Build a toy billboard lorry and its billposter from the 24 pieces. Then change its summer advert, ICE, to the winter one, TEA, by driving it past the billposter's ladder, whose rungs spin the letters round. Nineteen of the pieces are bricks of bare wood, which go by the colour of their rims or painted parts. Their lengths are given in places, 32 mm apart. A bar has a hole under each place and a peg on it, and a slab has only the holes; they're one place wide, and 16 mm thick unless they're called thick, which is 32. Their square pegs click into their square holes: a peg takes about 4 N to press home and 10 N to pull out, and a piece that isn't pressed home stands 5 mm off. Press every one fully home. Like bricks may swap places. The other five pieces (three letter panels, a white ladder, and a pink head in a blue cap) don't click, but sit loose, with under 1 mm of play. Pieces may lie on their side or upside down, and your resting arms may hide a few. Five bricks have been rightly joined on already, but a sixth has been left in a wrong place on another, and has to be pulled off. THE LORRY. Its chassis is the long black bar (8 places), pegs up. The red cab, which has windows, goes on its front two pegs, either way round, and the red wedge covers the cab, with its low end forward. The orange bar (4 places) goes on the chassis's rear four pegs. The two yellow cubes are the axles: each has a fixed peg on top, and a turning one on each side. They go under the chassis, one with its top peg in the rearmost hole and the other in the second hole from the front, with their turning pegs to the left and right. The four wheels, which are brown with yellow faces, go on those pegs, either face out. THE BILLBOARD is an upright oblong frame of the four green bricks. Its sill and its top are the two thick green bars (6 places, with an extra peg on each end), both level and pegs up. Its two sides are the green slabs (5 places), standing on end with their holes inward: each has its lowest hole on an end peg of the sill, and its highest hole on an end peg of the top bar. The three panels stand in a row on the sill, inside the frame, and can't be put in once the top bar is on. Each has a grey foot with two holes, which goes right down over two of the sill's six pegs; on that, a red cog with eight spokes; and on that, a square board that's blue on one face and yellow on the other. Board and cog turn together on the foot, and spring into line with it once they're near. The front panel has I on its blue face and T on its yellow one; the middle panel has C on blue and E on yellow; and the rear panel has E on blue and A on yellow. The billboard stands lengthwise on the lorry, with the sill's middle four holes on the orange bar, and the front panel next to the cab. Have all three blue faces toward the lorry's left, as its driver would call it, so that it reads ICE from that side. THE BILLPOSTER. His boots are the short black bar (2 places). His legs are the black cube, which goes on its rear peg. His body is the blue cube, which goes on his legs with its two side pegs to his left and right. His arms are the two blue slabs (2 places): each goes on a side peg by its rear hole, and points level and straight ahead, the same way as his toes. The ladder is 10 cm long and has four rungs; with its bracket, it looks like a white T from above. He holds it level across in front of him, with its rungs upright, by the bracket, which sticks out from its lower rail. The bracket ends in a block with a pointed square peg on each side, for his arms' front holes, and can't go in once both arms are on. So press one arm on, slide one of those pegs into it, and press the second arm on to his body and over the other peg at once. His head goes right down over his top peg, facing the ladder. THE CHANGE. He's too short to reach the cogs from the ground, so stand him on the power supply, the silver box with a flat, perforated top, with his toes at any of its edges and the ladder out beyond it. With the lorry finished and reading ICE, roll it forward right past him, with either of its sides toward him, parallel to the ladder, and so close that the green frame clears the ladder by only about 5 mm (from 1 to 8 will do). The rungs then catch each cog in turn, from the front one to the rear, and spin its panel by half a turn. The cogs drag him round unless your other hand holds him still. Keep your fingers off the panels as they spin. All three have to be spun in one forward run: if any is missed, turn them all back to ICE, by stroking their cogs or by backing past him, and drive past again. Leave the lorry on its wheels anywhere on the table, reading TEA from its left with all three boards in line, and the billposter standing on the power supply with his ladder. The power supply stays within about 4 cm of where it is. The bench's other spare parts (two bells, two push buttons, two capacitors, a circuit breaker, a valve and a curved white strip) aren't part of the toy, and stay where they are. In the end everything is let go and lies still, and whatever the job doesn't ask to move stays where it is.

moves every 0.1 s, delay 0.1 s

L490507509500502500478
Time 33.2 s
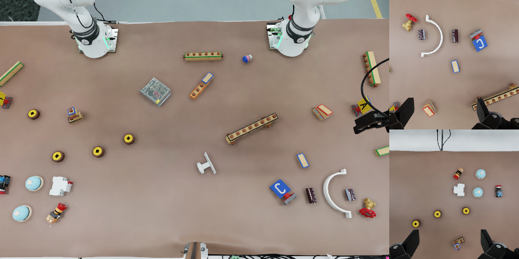C570 R357626314497598478400497498088e359593443 L619658307498600498400498495088e622598428

L480514518500504500478
L471520526500505500478
L476515525499505500494
L475514530499505500500
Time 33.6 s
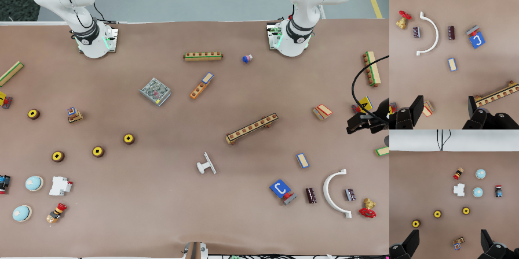C570 R357626314497598478400497498088e359593443 L613664310498600500400498499066e621597431

L476514533498504499500
L473516536498505499500
L478513530498504499500
L478514532499504499500
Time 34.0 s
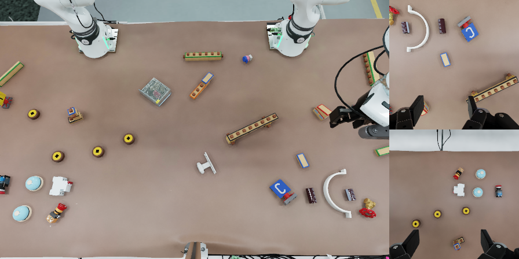C570 R357626314497598478400497498088e359593443 L605669317498600500400498504066e620594437

L477515532499504499500
L474517534498504499500
L479513528498503499500
L478513529498503500500
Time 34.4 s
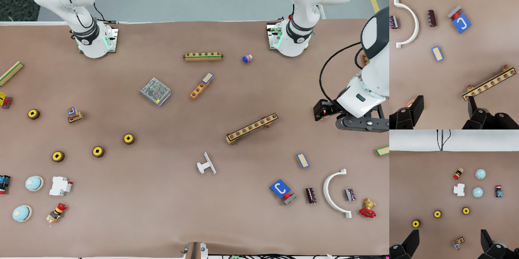C570 R357626314497598478400497498088e359593443 L599674324498600500400498509066e619593442

L477514531498503500500
L473517533498504500500
L478512528498502500500
L476513529498503500500
